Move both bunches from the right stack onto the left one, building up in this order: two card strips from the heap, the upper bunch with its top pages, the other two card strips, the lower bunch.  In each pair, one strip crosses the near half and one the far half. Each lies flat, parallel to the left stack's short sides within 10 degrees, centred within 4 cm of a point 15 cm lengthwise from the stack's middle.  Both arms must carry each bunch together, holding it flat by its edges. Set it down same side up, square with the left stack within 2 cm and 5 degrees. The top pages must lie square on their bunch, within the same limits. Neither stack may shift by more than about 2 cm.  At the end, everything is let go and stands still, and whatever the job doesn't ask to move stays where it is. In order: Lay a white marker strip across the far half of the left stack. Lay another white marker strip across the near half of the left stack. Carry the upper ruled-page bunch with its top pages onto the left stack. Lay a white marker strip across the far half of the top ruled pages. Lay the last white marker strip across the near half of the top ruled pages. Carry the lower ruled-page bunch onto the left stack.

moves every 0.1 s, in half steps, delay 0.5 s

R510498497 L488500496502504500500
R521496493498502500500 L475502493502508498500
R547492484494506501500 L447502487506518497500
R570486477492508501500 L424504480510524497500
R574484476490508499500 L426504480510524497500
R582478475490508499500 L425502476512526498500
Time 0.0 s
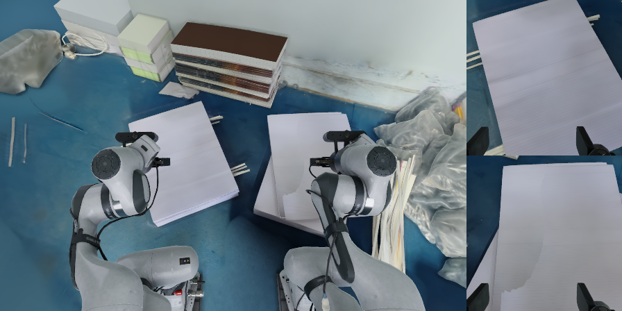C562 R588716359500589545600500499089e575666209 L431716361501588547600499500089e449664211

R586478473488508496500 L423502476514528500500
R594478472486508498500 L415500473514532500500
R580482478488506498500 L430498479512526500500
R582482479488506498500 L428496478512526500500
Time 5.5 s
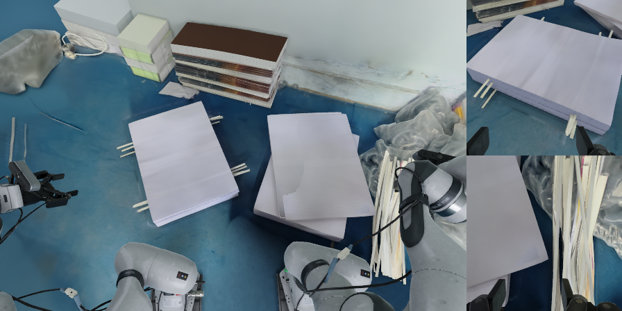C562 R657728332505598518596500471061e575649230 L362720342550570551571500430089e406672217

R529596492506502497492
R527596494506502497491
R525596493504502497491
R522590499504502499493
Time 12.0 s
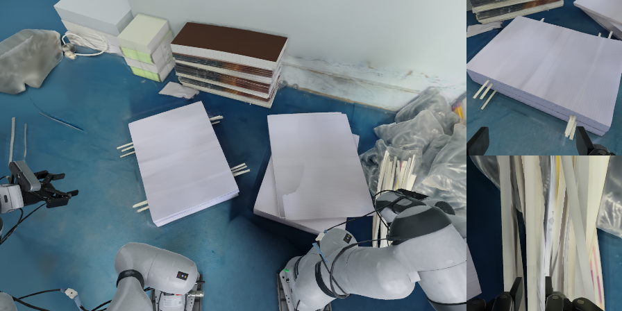C562 R674793326507597521594500467027e607645266 L362719342551569551571500430089e406672216

R500512502
R501518506
R501522510
R502518514
R502520516
R506520519506500499500
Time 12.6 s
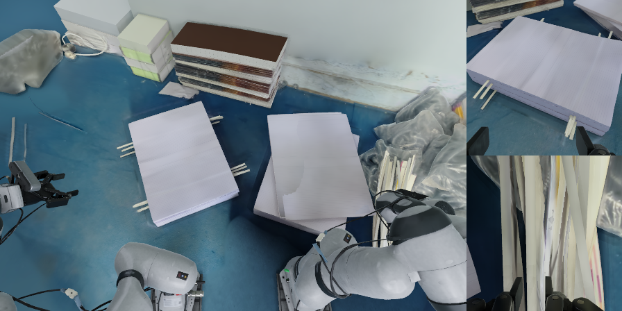C562 R674793326507598520595500467027e608645267 L362719342551569551571500430089e406672216

R506522519506500497500
R505518521506500497500
R503518521506502499500
R504516519506502499500
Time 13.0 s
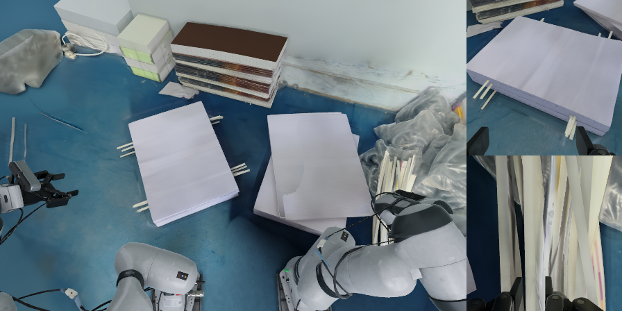C562 R674795325506598518595500468027e609645268 L362719342551569551571500430089e406672216

R506512519508502497500
R506508517508502497500
R504506517506502497500
R504506517506502497500
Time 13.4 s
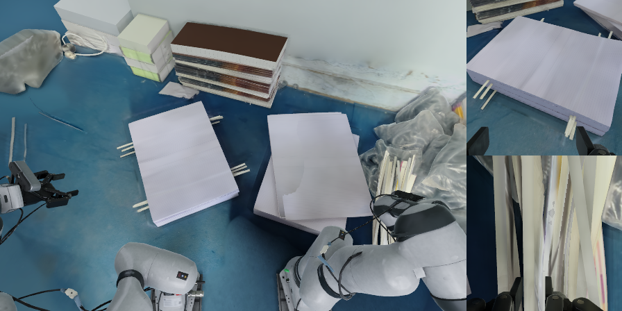C562 R674797325506598517595499468027e611646268 L362719342551569551571500430089e406672216

R504504517506500497500
R502504514
R499504508
hold
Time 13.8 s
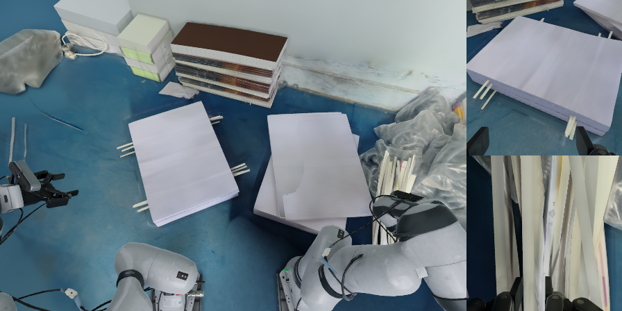C562 R674799325506598518595500468027e613647268 L362719342551569551571500430089e406672216

hold
hold
hold
hold
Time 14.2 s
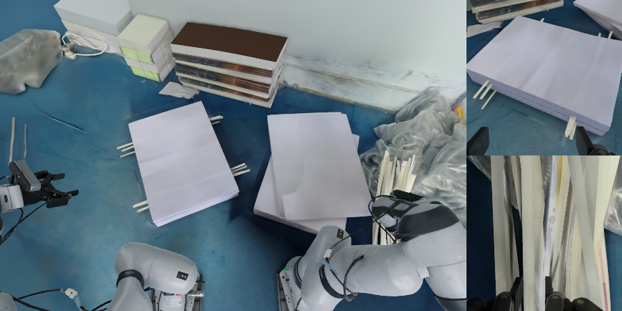C562 R675799327508598520595499468027e614648268 L362719342551569551571500430089e406672216

R500498500500500500473
R502496502500500500473
R500498500500500500477
R500498498500500500488
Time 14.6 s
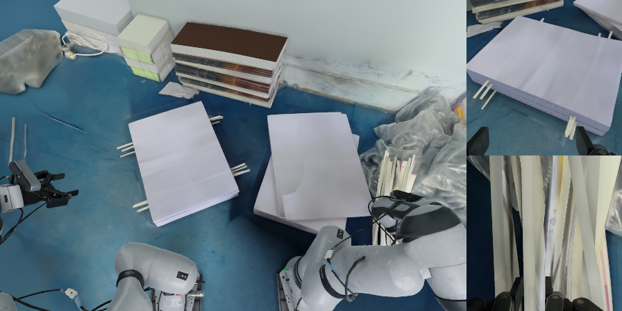C562 R674799327508598521595500467027e614648268 L362719342551569551571500430089e406672216

R496490497500500500489
R492482497500500500489
R482454496498500500489
R471426488
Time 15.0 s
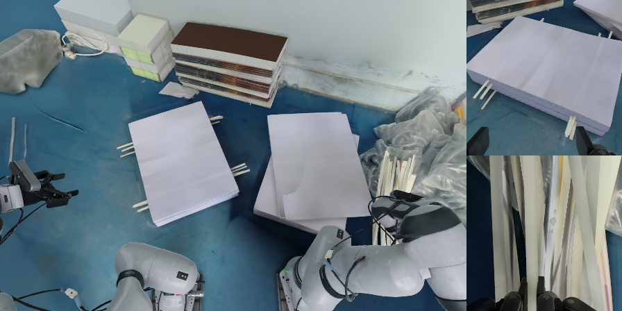C562 R674799328508598521595500467011e614648268 L362719342551569551571500430089e406672216

R461396477
R452376463490500503490e348450447
R443368460488498502490e349464409
R435354461487500504490e351482373
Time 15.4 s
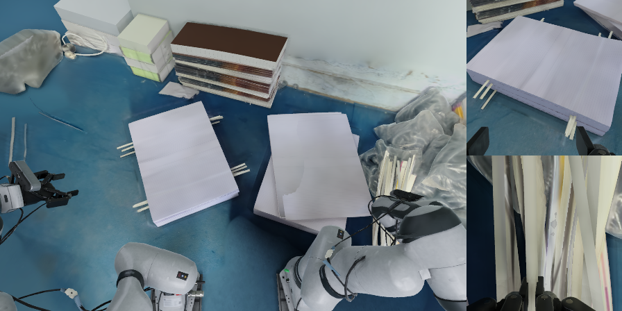C562 R674797330508597523595500467011e612647267 L362719342551569551571500430089e406672216

R446372465489502505490e375490380
R458374468492502501490e387500378
R467378471e399508380
R473410472
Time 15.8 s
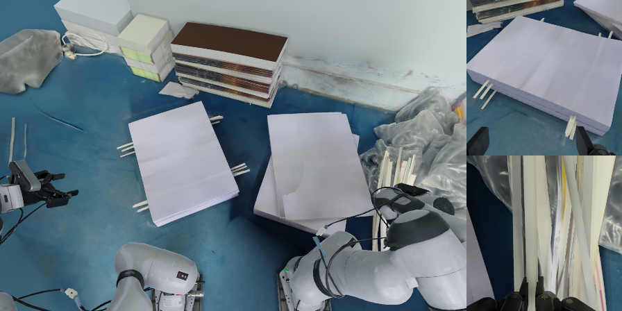C562 R673786332509596525595500467011e604643263 L362719342551569551571500430089e406672216

R475450476
R472484480499502506490
R470504482497502508490
R470512484495502507490
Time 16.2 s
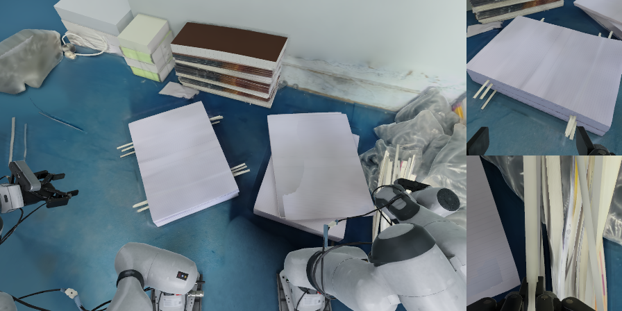C562 R667772330508598520595498469011e592641254 L362719342551569551571500430089e406672216

R472512484493502507490
R478510487495500505490
R487504490
R495500493
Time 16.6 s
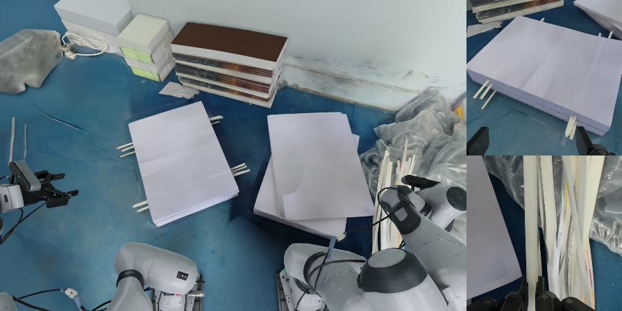C562 R668764329510597523595498468011e585642245 L362719342551569551571500430089e406672216

hold
hold
hold
hold
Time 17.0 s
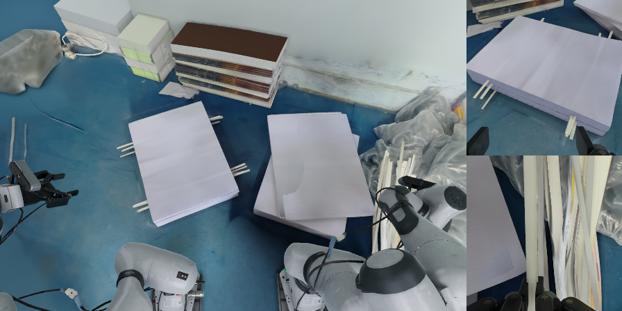C562 R664766328507598520595500468011e585642245 L362719342551569551571500430089e406672216

hold
hold
hold
R505498505498498498490e503498508
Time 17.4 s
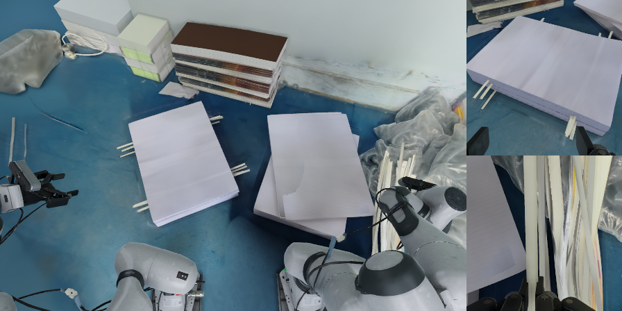C562 R664765327507598521594500467011e584642244 L362719342551569551571500430089e406672216

R516490516495494493490e505494521
R531474538492486487490e511488542
R552454567487476480490e515482569
R567438604480466471490e521476602
R569426646473456464490e524474636
R557420695469446460490e524474669
R530416746466436455490e516480698
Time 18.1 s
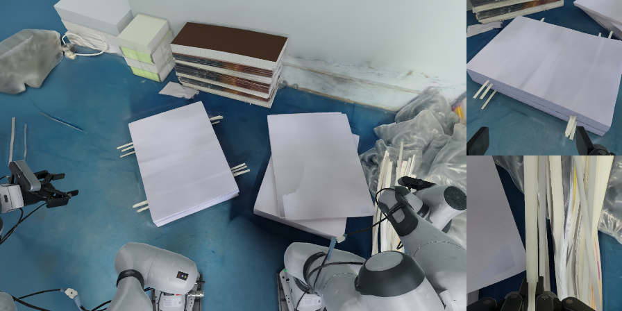C562 R664764329509598520595498470011e584642246 L362719342551569551571500430089e406672216

R519448692472450466490e511488663
R488452726473444464490e501498678
R442456767473434462490e489512688
R451468713478448471490e490514650
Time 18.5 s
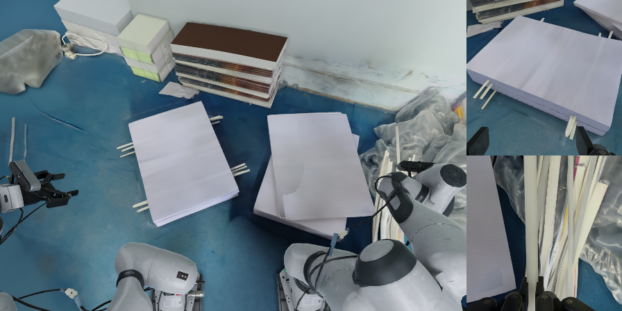C562 R670754342518597518598484485011e585640252 L362719342551569551571500430089e406672216

R390474762480438469490e478526669
R325492796480426469490e464544683
R358500733483442476490e468538649
R279512763483432474490e446556664
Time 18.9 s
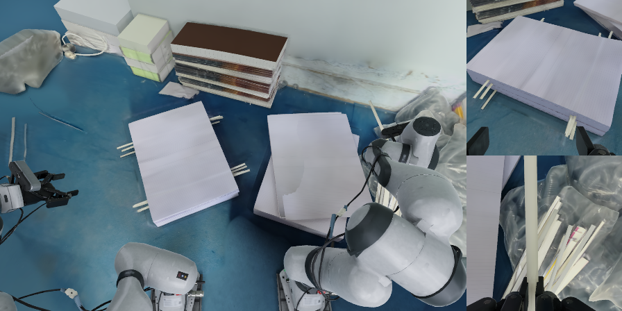C562 R668741378534593515591464520011e585639274 L362719342551569551571500430089e406672216

R346520683487452480490e459546624
R264532711489438480490e441564637
R328530653490456487490e456554605
R226546677490440487490e434574620
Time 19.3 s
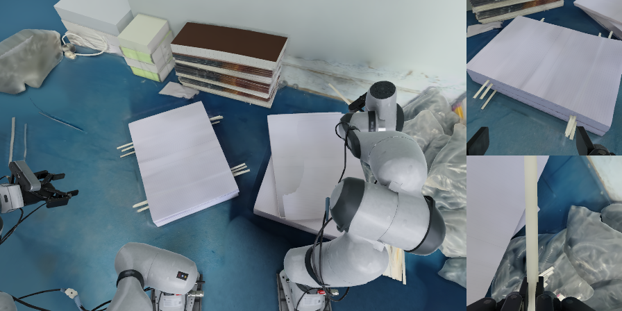C562 R645735415540589521573454550011e581641293 L362719342551569551571500430089e406672216

R297542630491456489490e447562594
R197562641491440491490e423584609
R278556604493456493490e440570585
R186574601493442495490e419592594
